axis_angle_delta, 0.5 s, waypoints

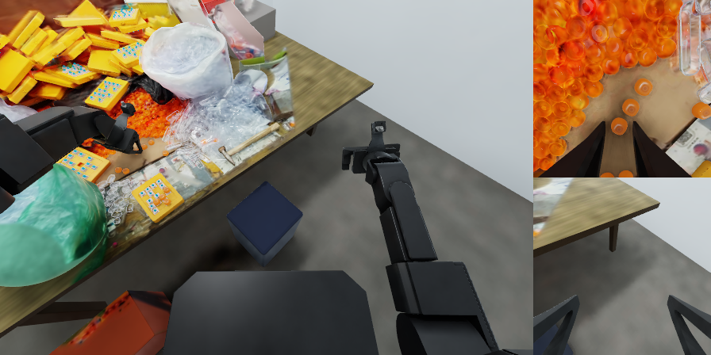R 608 -271 71, 83 -9 -55, -1 -99 14, 99. L 642 436 21, 22 -7 -97, -27 -96 1, 30. Base. Camera 221 27 584, 49 -2 -87, -1 -100 2

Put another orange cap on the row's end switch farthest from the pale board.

right position: 0.0 0.0 0.0
left position: -0.1 0.1 -0.3; rotation: 0.54 0.74 -0.40 0.4; gripper: 2.6
base: 0.0 0.0 0.0
